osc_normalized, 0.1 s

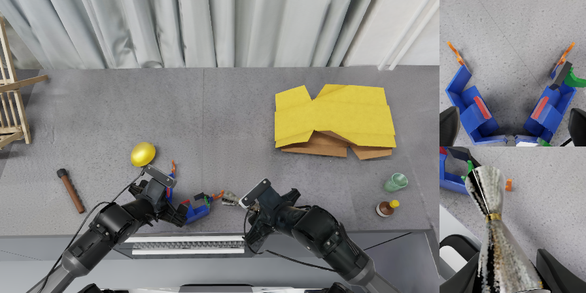R 203 -103 162, 39 33 -86, 68 -74 2, 42. L 249 114 126, 49 -33 -81, -55 -83 0, 87. Camera 6 -14 864, 47 0 -88, 0 -100 0

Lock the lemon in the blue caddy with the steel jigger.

[0.000, 0.000, 0.000, 0.000, 0.000, 0.000, 0.38, 0.020, -0.011, -0.029, -0.002, -0.001, 0.004, -0.76]
